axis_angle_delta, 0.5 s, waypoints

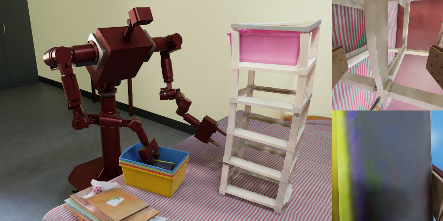R 327 -17 101, 33 24 -91, 43 -90 -8, 54. L 552 273 256, 88 28 -39, 37 12 92, 74. Camera 1510 -999 1000, -70 63 -34, 67 75 0

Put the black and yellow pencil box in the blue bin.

right position: 0.0 0.0 -0.5; rotation: -0.58 -0.67 0.46 0.1; gripper: 3.0
left position: 0.0 0.0 0.0; gripper: 7.4
